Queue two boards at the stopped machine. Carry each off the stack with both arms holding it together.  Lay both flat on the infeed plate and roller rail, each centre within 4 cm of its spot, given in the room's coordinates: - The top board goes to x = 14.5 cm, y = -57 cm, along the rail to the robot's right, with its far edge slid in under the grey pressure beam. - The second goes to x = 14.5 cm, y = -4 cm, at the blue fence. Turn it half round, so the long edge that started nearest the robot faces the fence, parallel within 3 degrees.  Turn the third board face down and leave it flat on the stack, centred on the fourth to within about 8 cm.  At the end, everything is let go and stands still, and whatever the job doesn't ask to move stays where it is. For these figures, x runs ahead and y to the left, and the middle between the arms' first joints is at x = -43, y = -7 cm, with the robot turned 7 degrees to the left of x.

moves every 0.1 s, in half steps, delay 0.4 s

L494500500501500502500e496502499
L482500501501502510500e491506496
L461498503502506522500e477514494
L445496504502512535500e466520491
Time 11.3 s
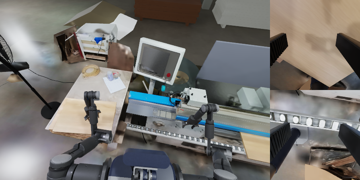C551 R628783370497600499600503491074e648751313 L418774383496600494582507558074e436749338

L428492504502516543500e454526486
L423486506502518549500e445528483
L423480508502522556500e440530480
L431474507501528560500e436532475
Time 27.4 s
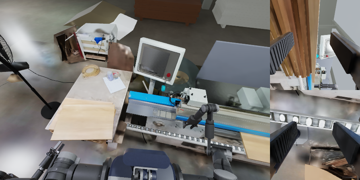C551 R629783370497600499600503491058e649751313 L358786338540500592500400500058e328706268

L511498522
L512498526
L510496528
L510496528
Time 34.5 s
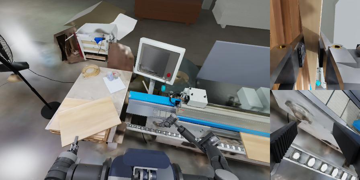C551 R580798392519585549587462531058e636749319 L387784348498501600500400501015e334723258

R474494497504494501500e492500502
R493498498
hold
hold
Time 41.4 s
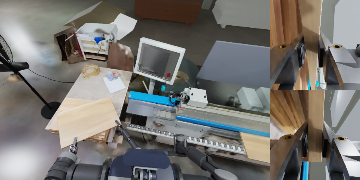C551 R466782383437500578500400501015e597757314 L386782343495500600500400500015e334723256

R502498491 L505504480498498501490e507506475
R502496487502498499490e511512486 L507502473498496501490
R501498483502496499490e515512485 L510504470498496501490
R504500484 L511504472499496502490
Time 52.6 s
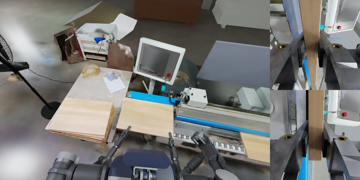C551 R587787359495500600499400500016e642745321 L500788373555500583499400501015e389773254

R499526498 L506526500501504502490
R500520500 L504520501
R500522500 L502520501
R502526499 L504526501
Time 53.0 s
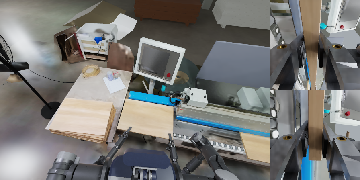C551 R588794359496501600499400501016e641748319 L501795374556500583499400501015e388774258

R502528499 L504528501
R502526499 L504526499
R500522500 L504524499
R500520500 L504522499
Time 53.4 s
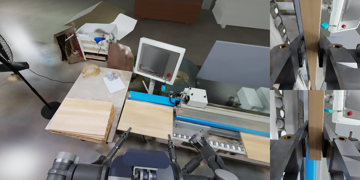C551 R588798359496501600499400501016e639750317 L501799374557501582499400501015e388774261

R502520499500502500490 L504520499
R502518499 L504518499
R500514500 L504516499
R500510500 L504510499
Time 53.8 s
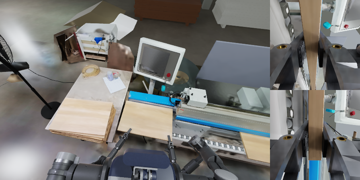C551 R588804358496501600499400501016e639753315 L501805374557501582499400501015e388774264

R500510500 L504510499
R500510500 L504510499
R500510500 L504510499
R500508500 L504510499
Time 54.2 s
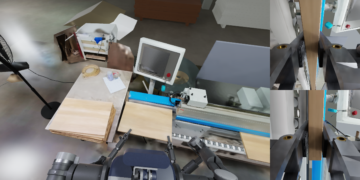C551 R588807358497501600499400501015e638754313 L501809374557501582499400501015e389775265

R500508500 L504508499
R500508500 L502508499
R500506500 L502506499
R500504500 L504506499
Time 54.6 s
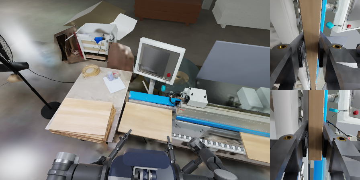C551 R588809358497501600499400501015e637755312 L501811374557501582499400501015e390775266

R500504500 L504506499
R500504500 L504504499
R500504500 L502504499
R500504500 L502504499
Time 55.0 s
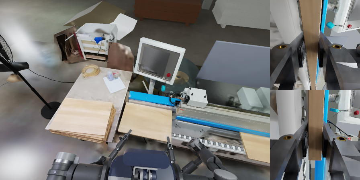C551 R589811358497501600499400501015e637756311 L501812374557501582499400501015e390775267

R500504500 L502506499
R500504500 L502506499
R500504500 L502506499
R501504502 L504506499
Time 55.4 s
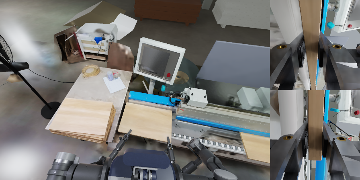C551 R589812358497501600499400501015e637757311 L501813374557501582500400501015e391775267

R500504500 L504506499
R500504500 L501506498
R498504501 L501506498
L501506498
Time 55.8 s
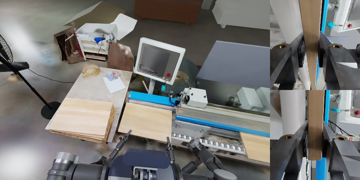C551 R589813358497501600499400501015e637757310 L501814374557500582500400500015e391775268

L503504497
L503504497
L501504498
L503502497
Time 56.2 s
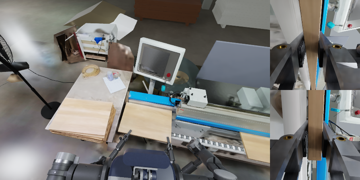C551 R589814359497500600500400500015e636757310 L501814375557500582500400500015e392775268

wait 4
R514500498 L513502496
R526500495502500499490 L524502495
R529500494 L529500494
R529500494 L531500491
R529498494 L531500491
R529498494502500499490 L531500493
R530500495 L531500493
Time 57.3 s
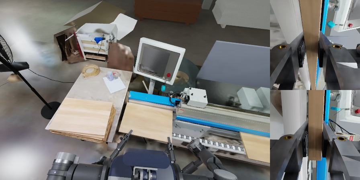C551 R591814358497500600500400500015e638757309 L504814374557500582500400500015e394776268

R530500495 L531500493
R529498494 L531500493501500502527
R529498494 L531500491501500502527
R530500495 L531498491500500500524
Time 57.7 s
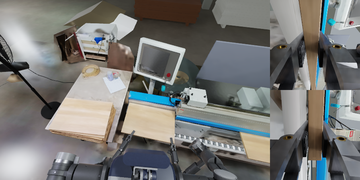C551 R598814357497499600500400499015e642756309 L511814373557500582500400500015e399777267

R530500495 L531502491500502500507
R532498495 L529504494
R532500495 L527504494
R532500495 L531502491
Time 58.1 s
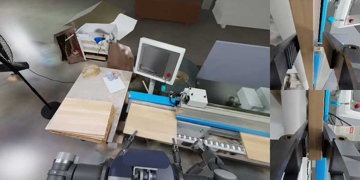C551 R603814355497499600499400499015e645755308 L517812372557499582499400500039e404778267

R531500493 L531502491
R531500493 L509502495
R532500495 L487502500
R532500495 L479504498
